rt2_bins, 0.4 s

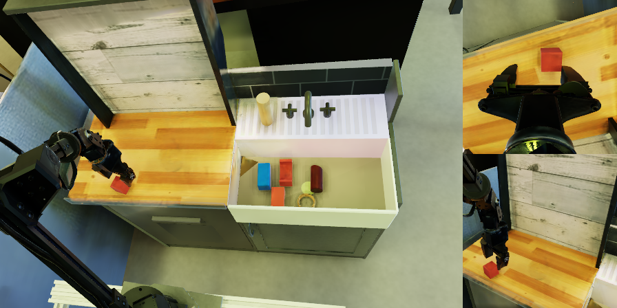R 270 169 61, 1 1 -100, 23 97 2, 55. Camera 11 -251 700, 44 24 -87, 15 -97 -19

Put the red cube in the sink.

0 126 137 125 128 128 128 0
